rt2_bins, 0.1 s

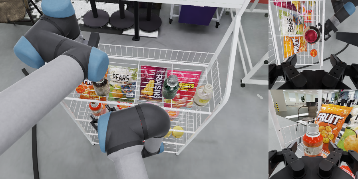R 514 216 89, 70 67 -26, 69 -72 0, 80. L 542 229 436, -1 0 -100, -100 -1 1, 85. Camera 145 -27 1071, 47 7 -88, 14 -99 -1

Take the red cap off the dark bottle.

0 128 128 128 128 128 128 15 128 128 128 128 128 128 0
